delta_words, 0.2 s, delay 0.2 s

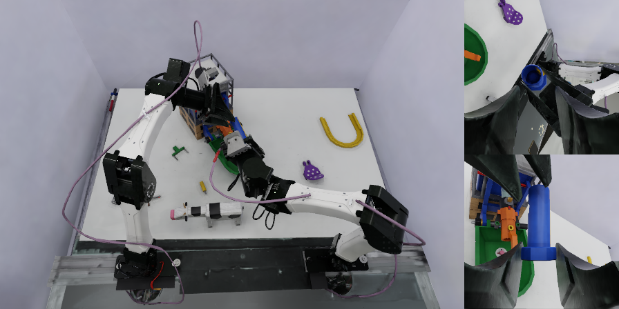R 52 719 488, -22 3 97, 85 -48 21, 38. L 3 678 535, 92 39 6, 39 -88 -28, 43. Camera 981, 2 86 52, 100 -2 0

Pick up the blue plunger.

R right 1 down 3 away 2 cw 3 close 38 L left 1 down 6 away 2 tipnear 1 open 1
